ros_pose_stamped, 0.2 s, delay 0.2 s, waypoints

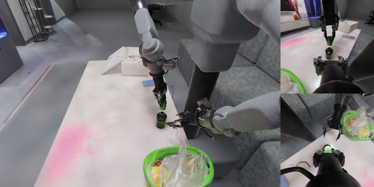R 229 93 163, -20 17 -96, 57 82 2, 34. L 187 147 106, 49 -62 -61, -78 -63 1, 85. Camera 396 708 713, -6 -79 -61, -100 7 0
right_pose: {position: {x: 0.2292, y: 0.0927, z: 0.1625}, orientation: {x: -0.295, y: -0.946, z: -0.050, w: 0.123}}
right_gripper: {position: 0.0340}
left_pose: {position: {x: 0.1874, y: 0.1474, z: 0.1059}, orientation: {x: 0.810, y: -0.386, z: 0.396, w: 0.195}}
left_gripper: {position: 0.0853}

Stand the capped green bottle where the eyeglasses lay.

right_pose: {position: {x: 0.2277, y: 0.0932, z: 0.1553}, orientation: {x: -0.292, y: -0.949, z: -0.040, w: 0.116}}
right_gripper: {position: 0.0006}
left_pose: {position: {x: 0.1874, y: 0.1455, z: 0.0959}, orientation: {x: 0.811, y: -0.388, z: 0.396, w: 0.190}}
left_gripper: {position: 0.0863}
